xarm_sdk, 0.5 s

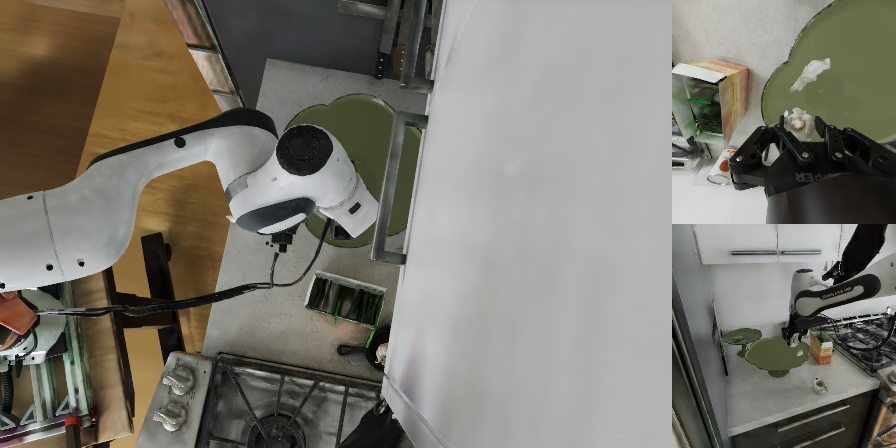R 750 17 138, 20 -7 -98, 31 95 0, 58. Camera 669 -170 1071, 5 18 -98, 97 -25 0
arm.set_servo_cartesian([750.1, 17.3, 137.8, -179.8, 12.0, 162.1])
arm.set_gripper_position(554)

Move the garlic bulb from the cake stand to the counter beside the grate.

arm.set_servo_cartesian([726.9, 11.9, 193.2, -179.8, 11.9, 162.0])
arm.set_gripper_position(174)
